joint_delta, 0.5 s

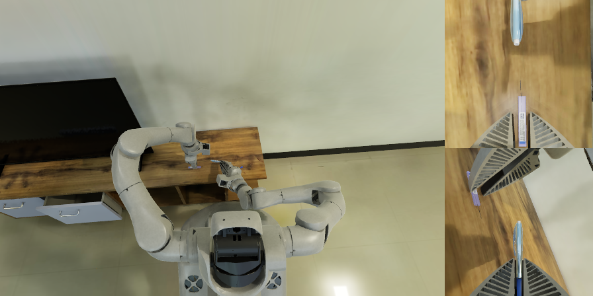R joints -2 -46 -97 -136 32 -60 -47, 497 31 53, 82 35 -45, 56 -30 78, 7. L joints -60 32 136 -97 -53 40 -40, 505 180 21, 1 0 -100, -100 1 -1, 18. Camera -138 27 1264, 52 0 -86, -4 -100 -2

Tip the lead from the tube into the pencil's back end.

R482504515501485490515494 L505502497501506505498502
